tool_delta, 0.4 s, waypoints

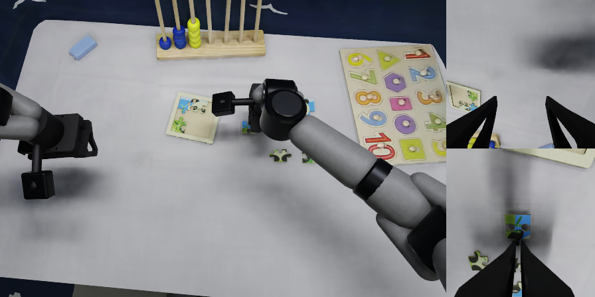R 77 751 314, -7 100 -1, 4 2 100, 6. L -274 653 221, 17 98 -2, -98 17 1, 60. Camera 777, -1 94 33, 100 1 0

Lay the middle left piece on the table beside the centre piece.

R493501508498501497495 L500500500
